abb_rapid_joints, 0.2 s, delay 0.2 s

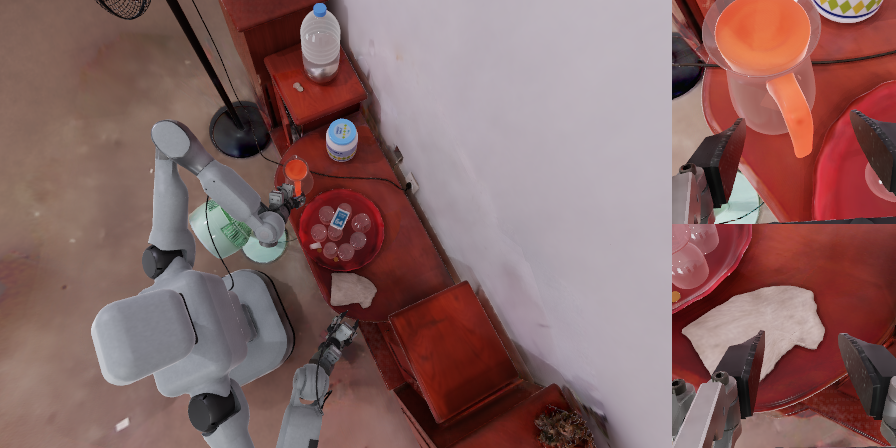R joints -123 -5 74 138 98 -25 28, 428 -173 167, 63 32 -71, 45 -89 0, 49. L joints 113 39 -73 -130 -154 -40 -87, 420 343 199, 39 52 -76, 81 -59 2, 65. Camera 397 -95 1366, 10 21 -97, 91 -41 0
T_ROB_R: MoveAbsJ [-122.6,-4.7,73.9,137.5,98.3,-25.3,27.9], vmax, fine, tool0;
T_ROB_R: g_MoveTo 49.1;
T_ROB_L: MoveAbsJ [112.9,39.1,-72.8,-129.7,-154.3,-40.0,-87.1], vmax, fine, tool0;
T_ROB_L: g_MoveTo 65.0;

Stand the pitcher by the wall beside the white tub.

T_ROB_R: MoveAbsJ [-122.6,-4.8,74.0,137.4,98.4,-25.2,28.0], vmax, fine, tool0;
T_ROB_R: g_MoveTo 49.8;
T_ROB_L: MoveAbsJ [113.6,45.3,-73.1,-124.9,-160.9,-44.7,-87.5], vmax, fine, tool0;
T_ROB_L: g_MoveTo 64.8;
